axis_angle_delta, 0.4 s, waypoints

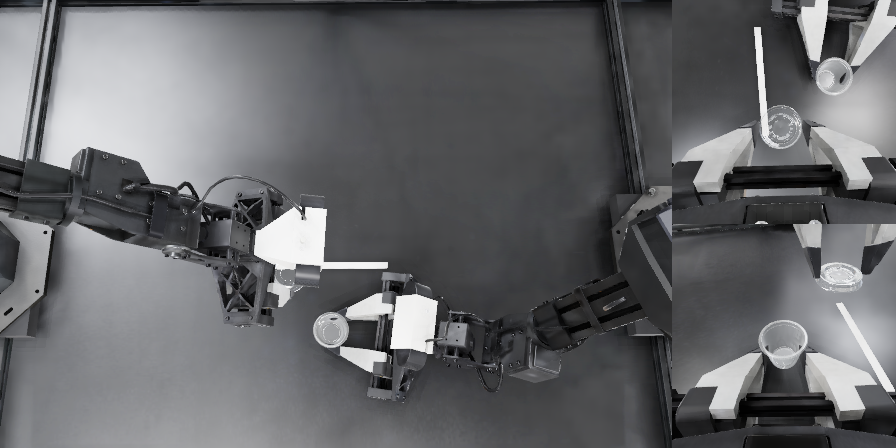R -86 -8 11, 14 92 -36, 99 -15 -1, 31. L -18 58 67, -2 -41 -91, -100 5 0, 45. Camera -173 -12 789, 29 1 -96, 0 -100 -1

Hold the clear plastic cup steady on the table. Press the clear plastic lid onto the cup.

right position: 0.0 0.0 0.0; rotation: -0.58 0.64 0.50 0.1; gripper: 2.9
left position: -6.2 -4.7 0.0; rotation: -0.10 0.01 -0.99 7.6; gripper: 4.3
